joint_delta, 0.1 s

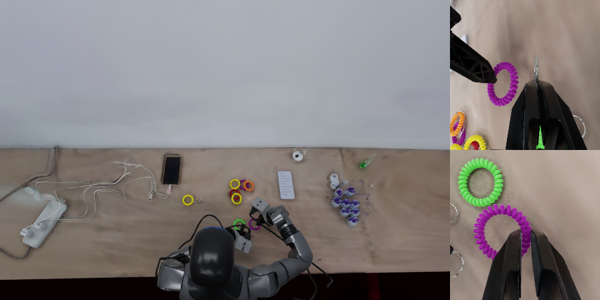R joints -46 -55 34 -2 30 61 48, 273 -160 46, 10 39 -91, 79 -59 -16, 7. L joints -32 15 -58 -17 40 33 -43, 203 -121 50, 26 -73 -63, -78 22 -59, 1. Camera -92 -14 1211, 52 2 -85, 6 -100 2

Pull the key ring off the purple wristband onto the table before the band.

R457502582580444439555493 L454443410579589528508499
